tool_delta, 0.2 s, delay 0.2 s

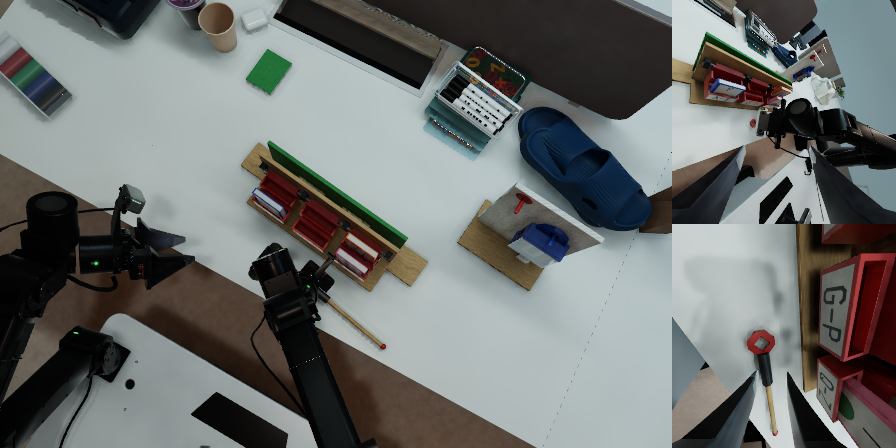R -48 1074 101, 14 95 29, 65 -31 70, 30. L -241 865 135, 90 41 12, 42 -76 -51, 72. Camera 1126, 0 98 20, 100 0 0

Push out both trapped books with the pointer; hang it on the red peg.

R497489503506492495501 L500500500500500500501
